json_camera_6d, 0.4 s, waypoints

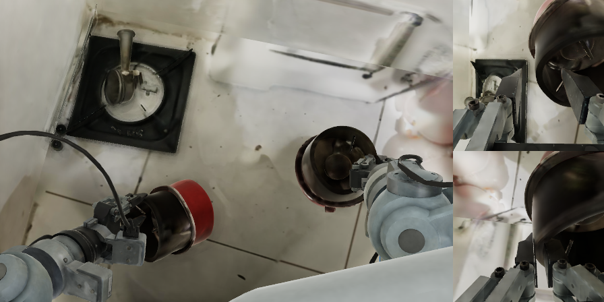R 223 11 1000, 7 -25 97, -100 0 7, 8. L -137 91 1060, 43 -28 86, -10 93 36, 38. Camera 1209, 0 -25 -97
{"right": {"position": [0.223, 0.011, 1.000], "rotation": [0.016, 0.969, 0.247, -0.998, -0.001, 0.068], "gripper": 0.008}, "left": {"position": [-0.137, 0.091, 1.060], "rotation": [0.896, 0.242, -0.372, -0.102, 0.928, 0.359], "gripper": 0.038}}

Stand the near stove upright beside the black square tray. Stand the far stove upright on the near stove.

{"right": {"position": [0.223, 0.011, 1.000], "rotation": [0.015, 0.969, 0.248, -0.998, -0.002, 0.067], "gripper": 0.000}, "left": {"position": [-0.120, 0.080, 1.099], "rotation": [0.894, 0.244, -0.377, -0.106, 0.931, 0.350], "gripper": 0.038}}
